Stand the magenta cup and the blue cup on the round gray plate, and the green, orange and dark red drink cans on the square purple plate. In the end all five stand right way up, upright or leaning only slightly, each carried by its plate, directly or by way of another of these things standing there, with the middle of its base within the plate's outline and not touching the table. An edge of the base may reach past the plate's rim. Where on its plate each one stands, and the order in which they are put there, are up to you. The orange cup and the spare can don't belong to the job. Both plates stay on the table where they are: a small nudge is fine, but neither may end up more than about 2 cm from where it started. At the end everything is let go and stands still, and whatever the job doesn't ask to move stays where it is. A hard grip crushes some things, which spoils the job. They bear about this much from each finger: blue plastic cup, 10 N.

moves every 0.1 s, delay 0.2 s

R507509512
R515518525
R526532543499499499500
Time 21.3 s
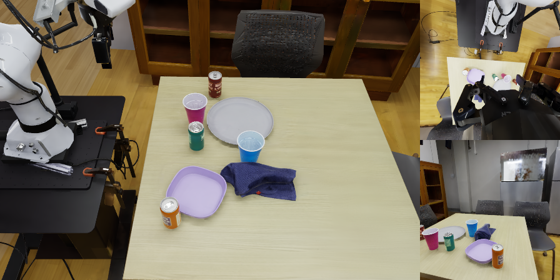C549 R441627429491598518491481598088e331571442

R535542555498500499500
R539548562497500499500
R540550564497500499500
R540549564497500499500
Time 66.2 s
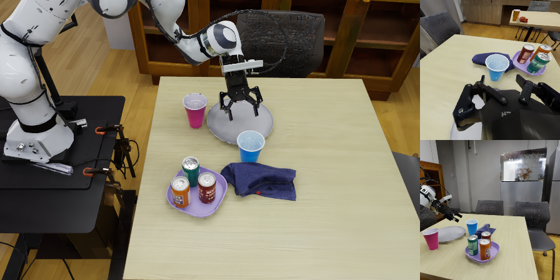C549 R532718462520555419403500477088e433607478

R499501501
hold
hold
hold
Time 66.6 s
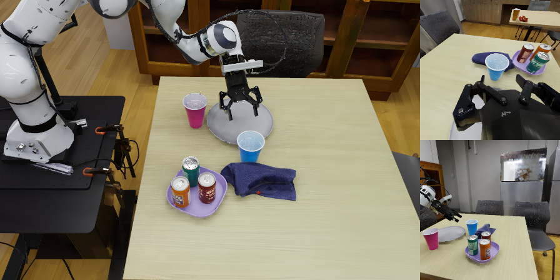C549 R531718463519555419403500477088e433607478

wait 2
R501512493
R503524485
R506536476
R510543470
R514541467
R517534467500498496500
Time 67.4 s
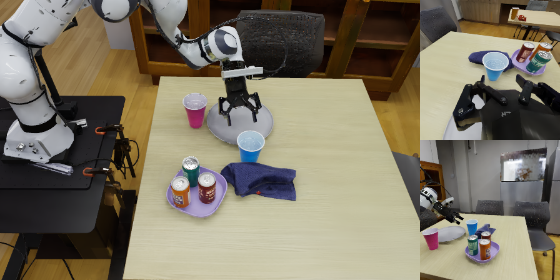C549 R530724459516556419402497479088e435610477

R518525471500497496500
R517518475500497495500
R516512479500497495500
R515509481500497495500
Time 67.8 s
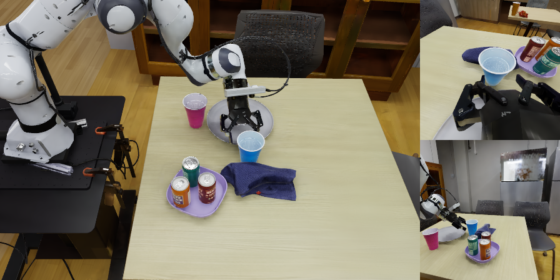C549 R532734448514557419402496480088e438616474

R513507485500497495500
R512506487500497495500
R510504492499497496500
R509502496499497496500
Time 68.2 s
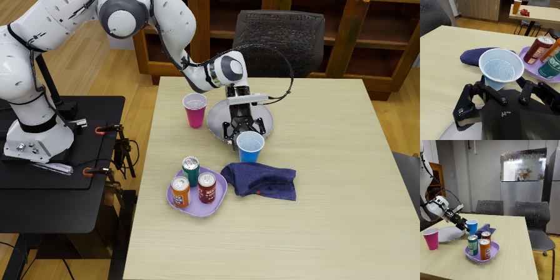C549 R534737443515557419402496480088e440618472

R509501498499497496500
R509501499499497496500
R508500499499497496500
R508500499499497496500
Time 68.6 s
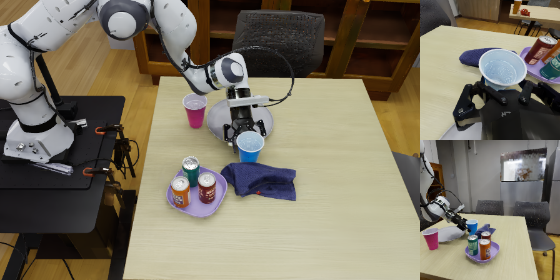C549 R534738442515557419402496480088e440618471

R506501499500498496483
R504500499500498497483
R501500500500499498487
hold
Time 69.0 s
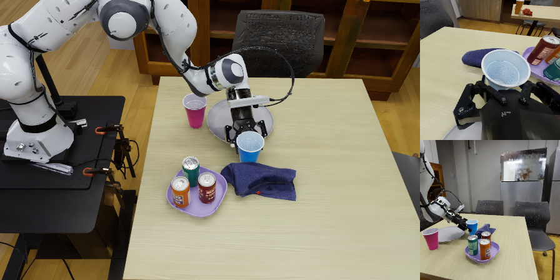C549 R536738441518556419403499478079e440619471

R497499501
R497498500
R497490500
R497482499
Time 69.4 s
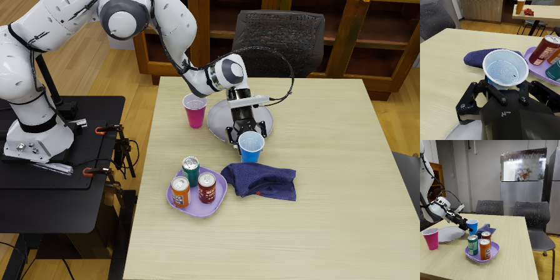C549 R537738441519556419403500477071e440619471

R497469499
R496457499
R495462499
R492471499
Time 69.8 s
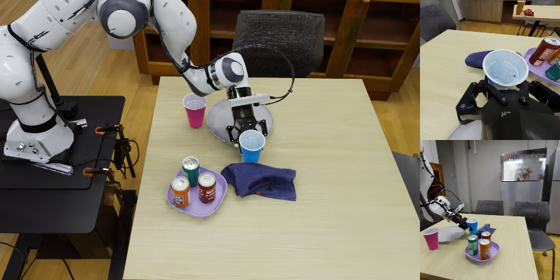C549 R538735442520556419403501477071e440618472

R490482498499500504500
R489489498499500504500
R490492498499500504500
R492491498499500504500
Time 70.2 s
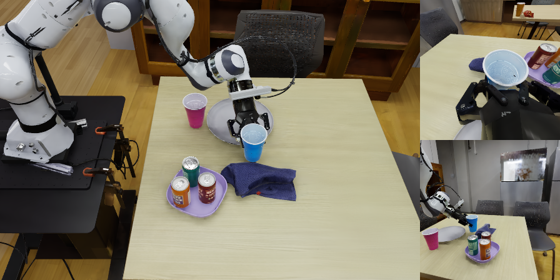C549 R539729442521556420403503477071e438613471

R494491498499500503500
R495492499
R496495500
R497499501
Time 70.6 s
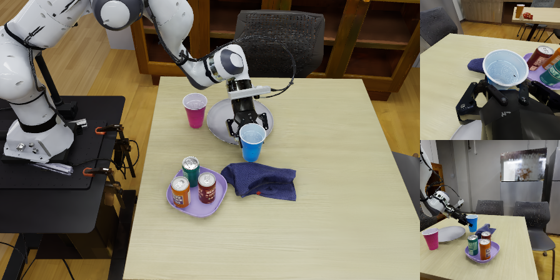C549 R537728441520556419403501476071e438611471

R498501501
R499503501
R500503501
R500502501
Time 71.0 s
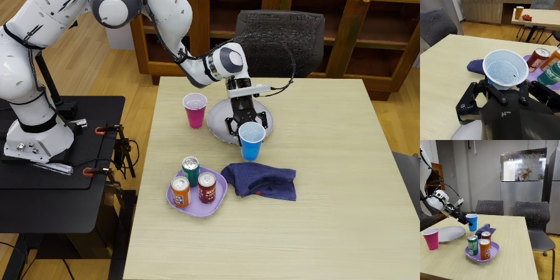C549 R536726441520555419403500476071e437610471

R501502501
R501502500
R501502500
R501501500
R502501500
R502501500
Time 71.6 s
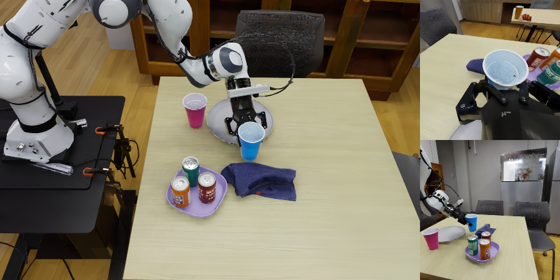C549 R536726441519556419403500477071e437610471

R500491503505506501500
R499482506509511502500
R497478512516518502500
R497477517520522502500
R495483520523524500500
R495490521524525499500
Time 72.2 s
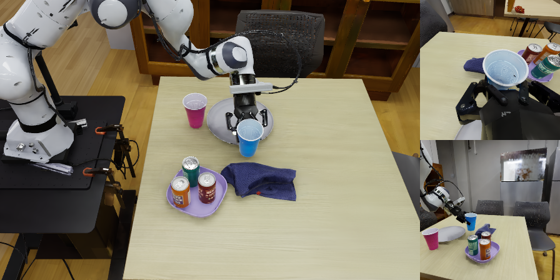C549 R534723444507564424400500490071e437609468

R495496520524526497500
R494500519524527496500
R495502519523528494500
R495502519522529492500
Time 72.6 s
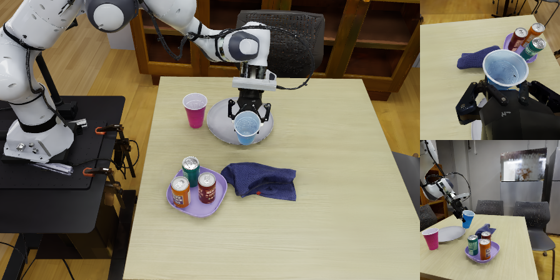C549 R532720450492579440401500514071e437606463

R496502519521529489500
R497502519520529486500
R494502518520530484500
R491502517519530484500
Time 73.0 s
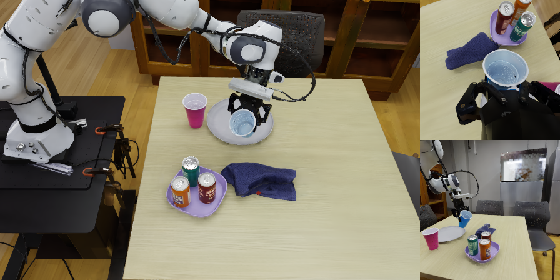C549 R530720456482592465409497541071e437605456

R488501516517530483500
R486500515516531482500
R484499514510531486500
R483498513504531492500
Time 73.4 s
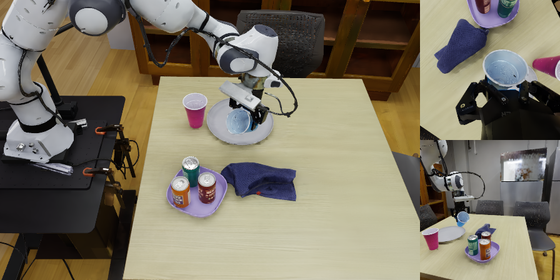C549 R531722462489599490424498565071e434599450

R484498513501530496500
R488498515499530497500
R490499514498531497500
R491500511498531497500
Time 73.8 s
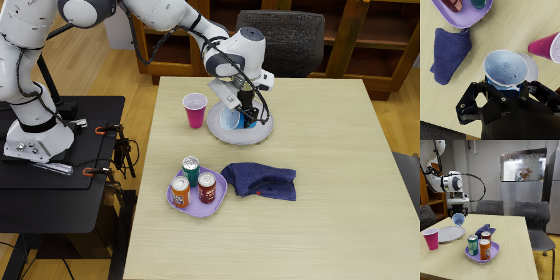C549 R527722468497600502449497586071e430593449

R492501509497531499500
R492501508496531501500
R493500508496531508500
R491500509496530516500
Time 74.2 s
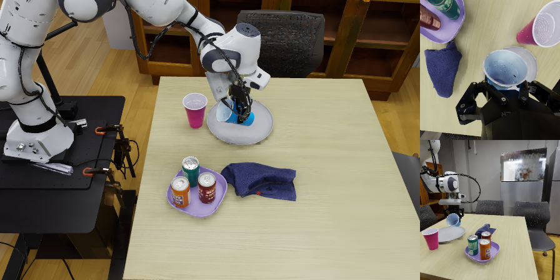C549 R525723474497600502476497597071e429592453

R497499504497522513500
R506502500497513507500
R509507496497507503500
R507509495496505501500
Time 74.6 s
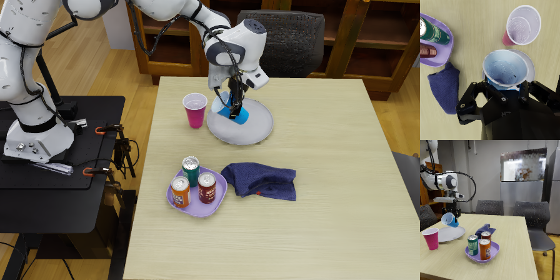C549 R521721478485599503501497600071e430593455

R506508495497504501500
R506507495497503500500
R505505496497502500500
R503503498
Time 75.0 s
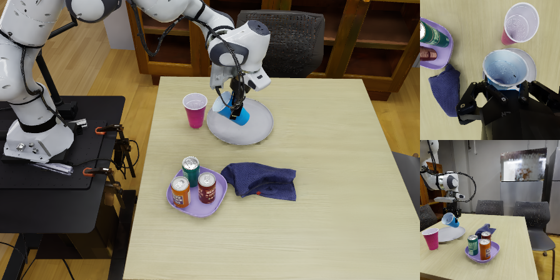C549 R521721477483599503505498600071e431595456

R502501499
hold
hold
hold
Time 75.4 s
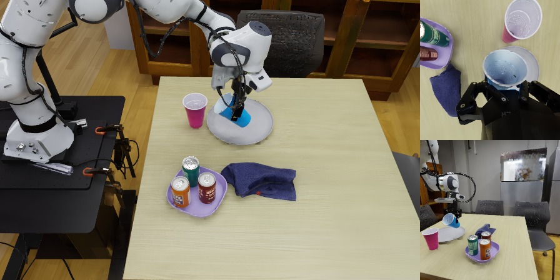C549 R523723477483599501507500600071e432596457

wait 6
R496500505501508507500
R493500510502516515500
R494501516505523520500
R499504520507527522500
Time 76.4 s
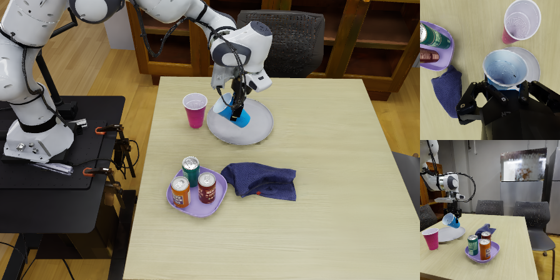C549 R522723476482598501508501600071e432597457

R502507521509529522500
R503508522511529522500
R503509523513529521500
R503508525514530521500
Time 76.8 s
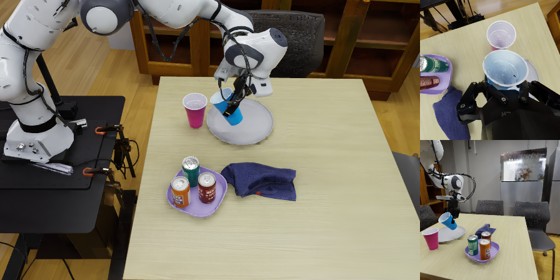C549 R517721481460591514535502593071e438605456

R502508526516530520500
R502508527518530519500
R502511526519530518500
R501513525520530517500
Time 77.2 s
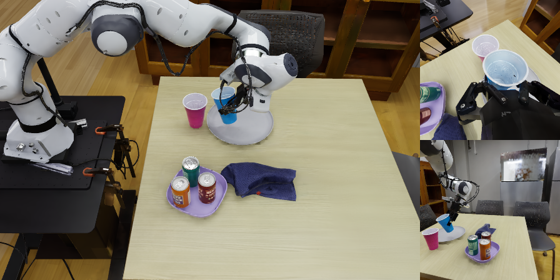C549 R515724487449578538561501579071e443616451

R501521522517524513500
R501528519513519510500
R501528514508512506500
R504525512505508502500
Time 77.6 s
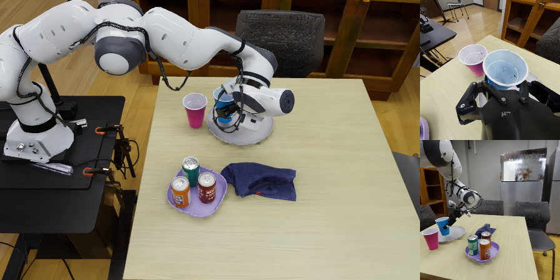C549 R514729493451561562579500561071e445624445

R508515510503506500500
R511506508502505499500
R512500506502504498500
R512499504501504498500
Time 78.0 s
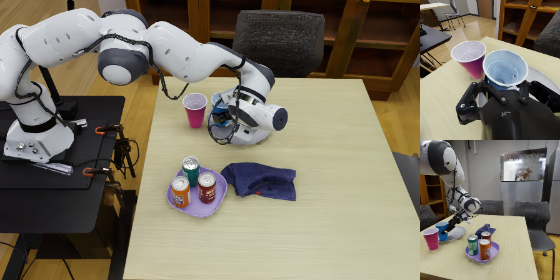C549 R511737495452556568582502557071e447629443

R511500504501504499500
R509500504501504499500
R507501504501503499500
R505501502
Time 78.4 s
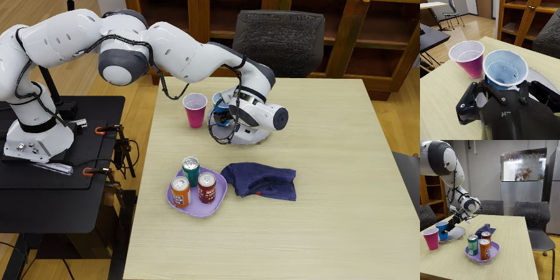C549 R513736495453556568583501556071e447630443

R503501501501501500517
R501500500501501500517
R501500500500500500513
hold
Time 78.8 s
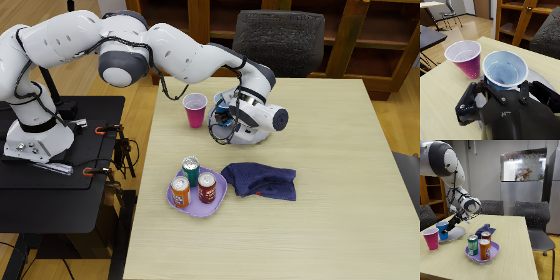C549 R514737496455556570584500554074e447630443

hold
hold
hold
hold
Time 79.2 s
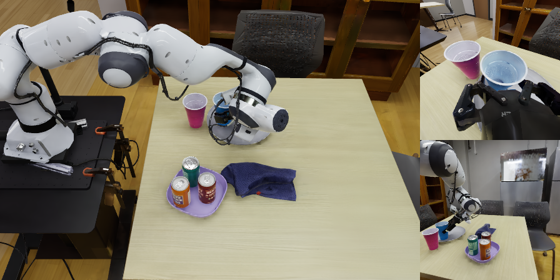C549 R515736496455556570584500554088e447630442

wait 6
R499501499
R499501498
R499501498
R507495486
R514490474
R520470466500504500500
R522453463501508501500
R509436471501516501500
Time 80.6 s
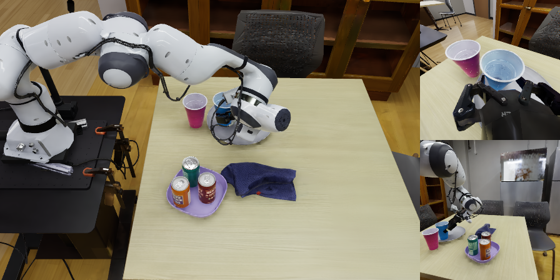C549 R517735493456557569584500554088e447630442

R495422481502523501500
R470429488502528501500
R461449492500523501500
R434465489499525503500
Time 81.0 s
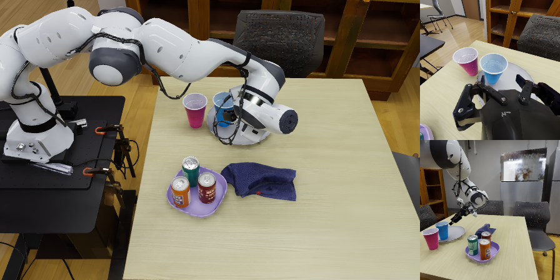C549 R524723485464556575590499544088e445625437

R413493488500529504500
R405508484500533502500
R393519480499533503500
R382529479499531504500
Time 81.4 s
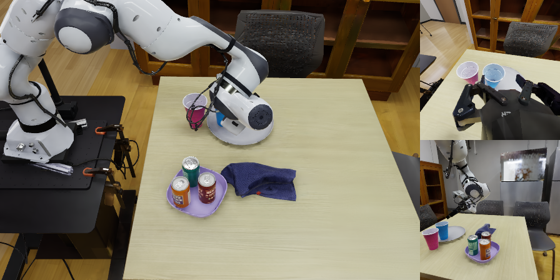C549 R519709482489555583599497515088e433599435

R389529483498525504500
R409521485497519501500
R442506489497512499500
R467496493497507498500
